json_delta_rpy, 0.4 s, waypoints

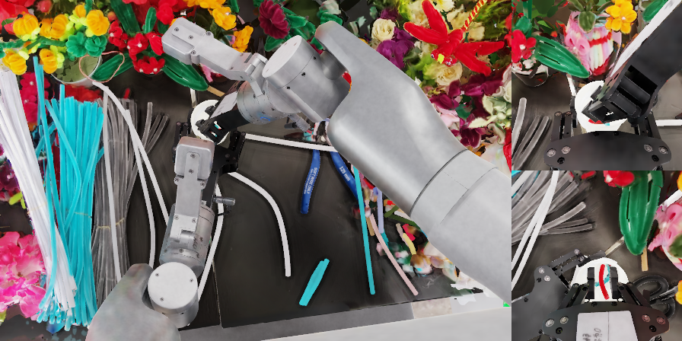R 399 59 53, 15 46 -88, 76 -62 -20, 17. L 393 57 40, 91 -28 -31, -30 -95 0, 54. Camera 123 35 1035, 19 -3 -98, -14 -99 0

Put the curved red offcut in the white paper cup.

{"right": {"position": {"x": -3.0, "y": 0.7, "z": 19.8}, "rotation": {"roll": 0.0, "pitch": 0.4, "yaw": 0.0}, "grip": 0.23}, "left": {"position": {"x": 0.1, "y": -0.1, "z": 0.2}, "rotation": {"roll": -0.1, "pitch": 0.0, "yaw": -0.1}, "grip": 0.76}}
